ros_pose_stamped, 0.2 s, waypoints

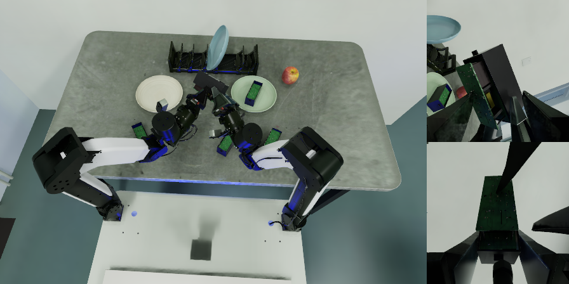R 342 -28 261, 82 49 30, -51 38 77, 40. L 328 16 263, 87 -49 8, -24 -27 93, 58. Camera -187 -29 920, 47 1 -89, 5 -100 2
right_pose: {position: {x: 0.3420, y: -0.0283, z: 0.2608}, orientation: {x: 0.119, y: 0.579, z: 0.542, w: 0.597}}
right_gripper: {position: 0.0402}
left_pose: {position: {x: 0.3275, y: 0.0158, z: 0.2633}, orientation: {x: 0.638, y: 0.233, z: 0.478, w: 0.557}}
left_gripper: {position: 0.0584}

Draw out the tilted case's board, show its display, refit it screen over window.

right_pose: {position: {x: 0.3425, y: -0.0281, z: 0.2585}, orientation: {x: 0.223, y: 0.552, z: 0.643, w: 0.481}}
right_gripper: {position: 0.0000}
left_pose: {position: {x: 0.3274, y: 0.0150, z: 0.2665}, orientation: {x: 0.631, y: 0.234, z: 0.479, w: 0.564}}
left_gripper: {position: 0.0590}
